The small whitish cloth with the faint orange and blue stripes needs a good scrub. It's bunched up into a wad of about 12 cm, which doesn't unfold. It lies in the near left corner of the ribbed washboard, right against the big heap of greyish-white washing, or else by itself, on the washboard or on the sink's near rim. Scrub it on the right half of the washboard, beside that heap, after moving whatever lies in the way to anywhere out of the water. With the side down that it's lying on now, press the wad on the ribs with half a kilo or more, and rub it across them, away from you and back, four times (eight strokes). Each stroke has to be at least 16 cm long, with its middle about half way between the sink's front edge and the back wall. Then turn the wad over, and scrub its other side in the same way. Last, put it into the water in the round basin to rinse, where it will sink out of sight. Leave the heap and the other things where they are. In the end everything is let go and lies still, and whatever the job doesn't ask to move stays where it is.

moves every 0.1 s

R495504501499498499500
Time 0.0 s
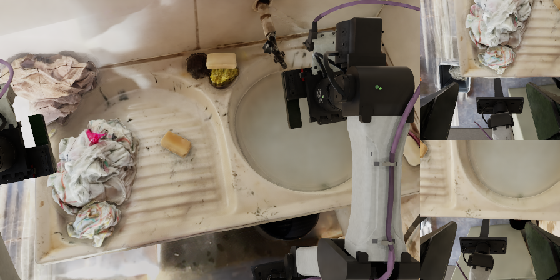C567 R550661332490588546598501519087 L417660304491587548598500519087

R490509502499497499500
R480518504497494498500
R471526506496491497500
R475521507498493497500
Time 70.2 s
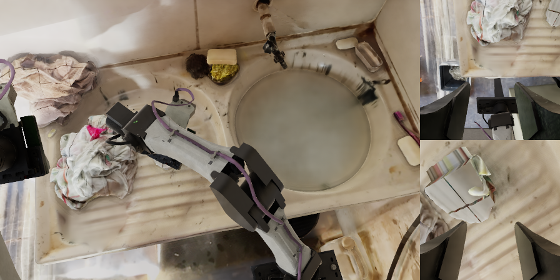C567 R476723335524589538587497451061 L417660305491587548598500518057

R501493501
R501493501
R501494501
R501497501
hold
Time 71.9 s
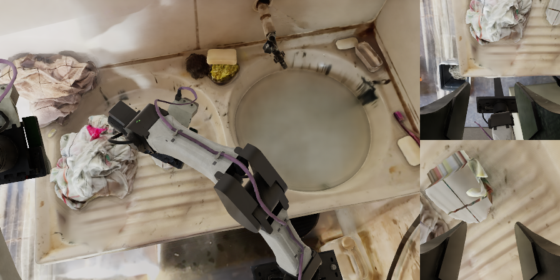C567 R477721336524589538587498451061 L417661305492588547598500518057

R532477502 L515515509501512507500
R526476503 L512510508503511508500
R526475503 L510507510505511510494
R528478501 L509507511506512511494
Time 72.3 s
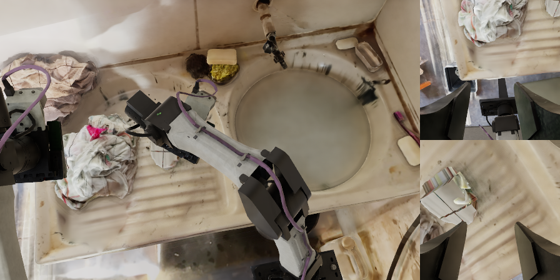C567 R488713336524589539586499449061 L423667306494589546600504506054

R535479499 L512511512505515512500
R526482500 L508507511505512510500
R527482499 L507507512505512510500
R529483497498497500500 L509507513506512510500
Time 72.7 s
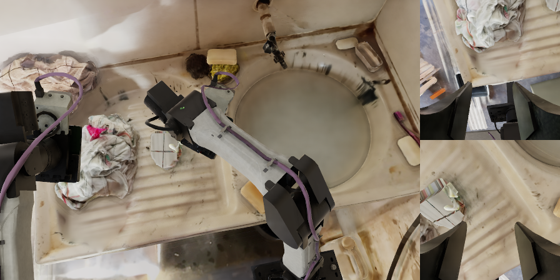C567 R498707337524588540586500449061 L428672309493588547599511493052

R536483496497497499500 L513511513505515511500
R528485497498497500500 L509506511505512509500
R527485494498496501500 L508506512506512510495
R529487493497496501500 L508507513506512510495
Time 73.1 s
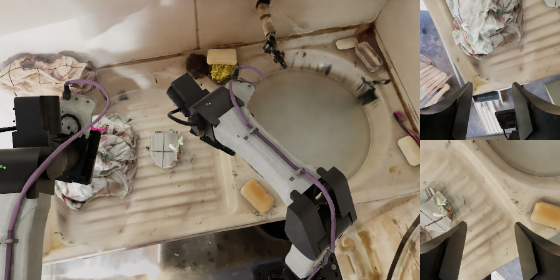C567 R507701337525588541586500449061 L432676311494587548597517482051

R535486493496496501500 L513511513506514511500
R527488495497497501500 L509507512505511509500
R526488493497496501500 L509506513506512509500
R527490492497495501500 L509506514506513510500
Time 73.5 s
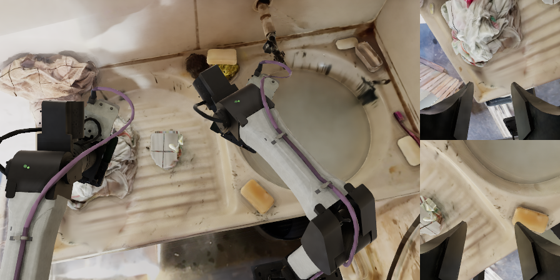C567 R520696336526588541586499448061 L437682313494587550591525468048

R533488491496495501500 L513511514505515511500
R526490493497496502500 L510507511505512509500
R524489494497495502500 L509507512506511509495
R525490493497495502500 L510508514506512509495
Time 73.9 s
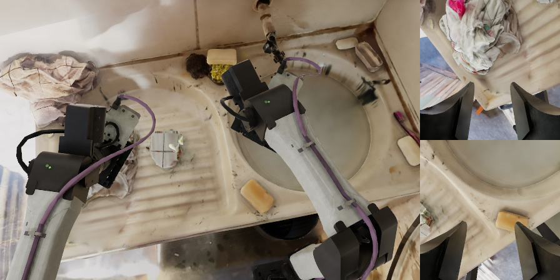C567 R531691335526588540585499448061 L441687315494586551585531457045

R532489493496495502500 L513511514506515510500
R524491494497495502500 L510507513505512508500
R523489494498494502500 L510507514505512509500
R524489495498494502500 L511509515505513509500
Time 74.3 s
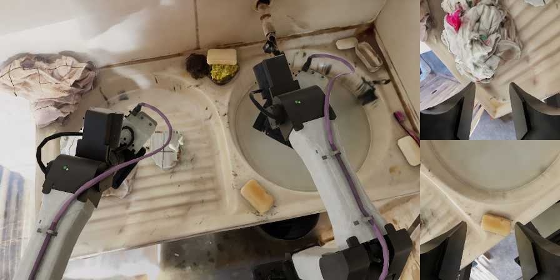C567 R543687333527588539585498447061 L446691318495584553576538447044

R530487496498494503500 L515515515504515510500
R522488497499495503500 L511513513503512509500
R520486498499493503500 L511513515503512509495
R522483500500493503500 L512515516504512510495
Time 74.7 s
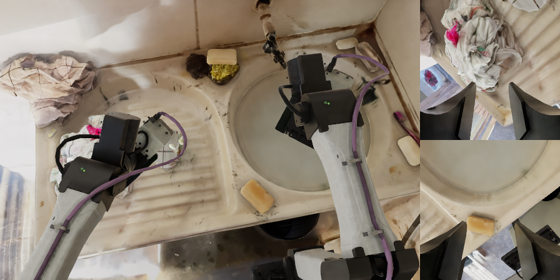C567 R553685331527589536585496447061 L450694320497584555567542439042

R529478502502494504500 L515519516503514511500
R521479504503494504500 L512516513502512509500
R520478504504492504500 L511514514503512509500
R522478504503492504500 L512514515504513509500
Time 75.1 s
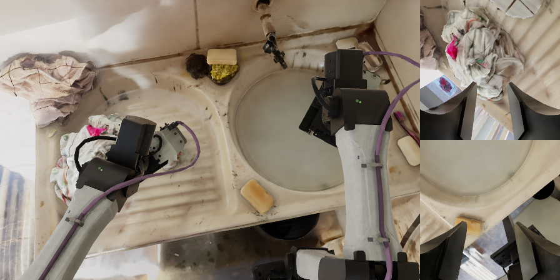C567 R565680328527590534584495446061 L454700322497583556555548431039

R529476505504493503500 L515518515503515510500
R521479506504493503500 L512515513502512508500
R520482507503492503500 L512516514503512509494
R523482507502491503500 L512517514503513509494
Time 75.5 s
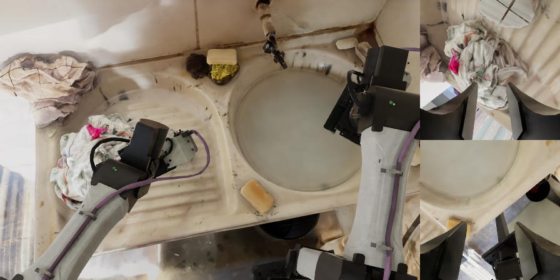C567 R575674326527589536584496446061 L459705325499583556542551425036

R531481508502493503500 L514522514503515510500
R523486511502493503500 L511518512502512509500
R522488511501492503500 L511522513503514510500
R522488511501491504500 L512525515504516511500
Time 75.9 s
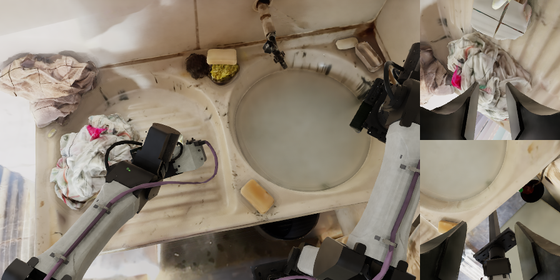C567 R586669325527590536584496446061 L462712327500582557528554421034

R523487512502493503500 L512526513503516510500
R517491511502493503500 L511526513503516510500
R508494512502492503500 L510520513504514508500
R505496513503493504500 L509518512504513507500
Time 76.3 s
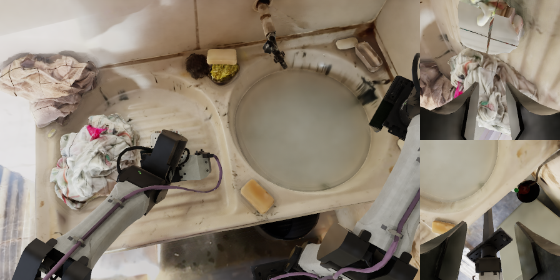C567 R592666324527590535585496447061 L465719329501583556514556418034

R505496514503494503500 L508516510503511507500
R503497514503495503500 L507512508503509506500
R501498515504495503500 L507511507503508505500
R500499515504495503500 L505511505503507504500
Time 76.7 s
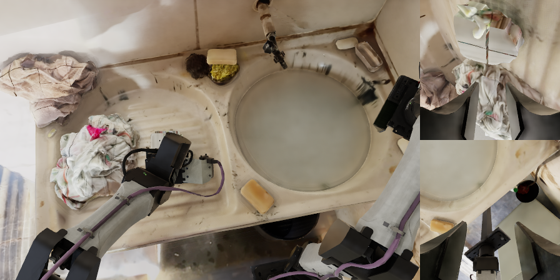C567 R594665324525590535585496448061 L467723331503582558504558418034

R500499515504496503500 L504512505502507504500
R500499515504496502500 L504512504501506505500
R500499515504496502500 L505512504501507504500
R500499513503497502500 L505510503501506504500
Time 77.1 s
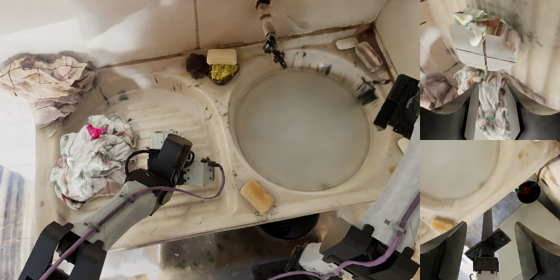C567 R593666325523590536587498450061 L467726332503582558499558418034

R501498511503498501500 L503507502501504503500
R501497508503499500500 L503505501501503502500
R501498505 L502505500501502502500
R502498503 L502505500
